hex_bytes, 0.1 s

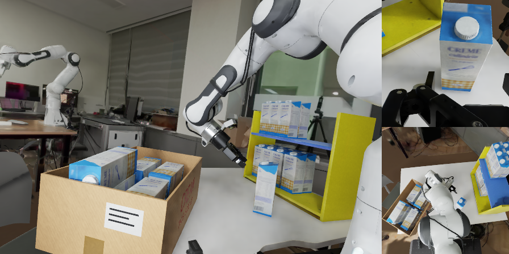R 251 182 823, 78 57 -24, -30 2 -95, 87. Camera 359, 1 7 100, 99 -12 0

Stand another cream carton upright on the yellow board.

7FC7FF84B7EA800806000
